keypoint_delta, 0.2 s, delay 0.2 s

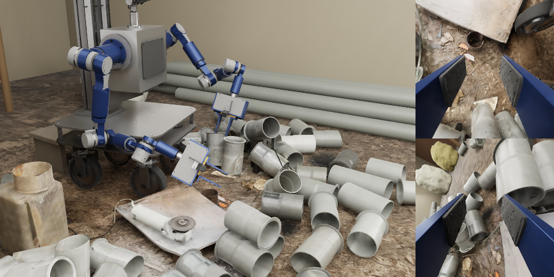R 51 680 1422, 88 45 -14, -46 77 -43, 43. L 65 650 1867, -30 91 -29, -90 -17 41, 42. Camera 967, 0 34 94, 100 0 0

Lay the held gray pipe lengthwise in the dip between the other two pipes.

done
